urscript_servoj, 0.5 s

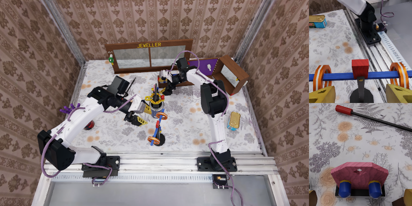R joints 17 132 104 -38 -54 -62, 444 -17 98, -3 85 -53, 100 5 1, 81. L joints -35 74 69 -60 59 62, 151 44 267, -28 -84 -47, -95 31 0, 46. Camera -172 -22 947, 50 4 -86, 2 -100 -4
servoj([0.2937, 2.2998, 1.8158, -0.6625, -0.9510, -1.0882]) # right
rq_move(32) # right
servoj([-0.6146, 1.2923, 1.2092, -1.0475, 1.0255, 1.0754]) # left
rq_move(128) # left

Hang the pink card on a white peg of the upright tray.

servoj([0.2955, 2.3184, 1.8190, -0.6705, -0.9419, -1.0924]) # right
rq_move(29) # right
servoj([-0.6387, 1.2906, 1.1879, -1.0101, 0.9895, 1.0436]) # left
